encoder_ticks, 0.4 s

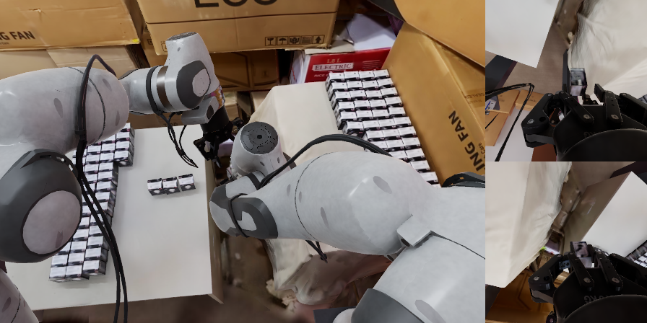R joints -106 -9 141 -148 15 164 -6, 417 -48 289, 16 8 -98, -48 88 0, 32. L joints -4 30 -23 -104 -14 113 134, 469 -18 327, -44 -24 -86, 48 -88 0, 59. Camera 71 -22 1136, 43 -4 -90, -8 -100 0
838,1950,3650,361,2218,3918,1976,32,1998,2385,1783,860,1891,3339,3568,59

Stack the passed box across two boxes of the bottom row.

837,1950,3651,361,2218,3918,1976,0,1989,2403,1778,822,1890,3399,3569,60
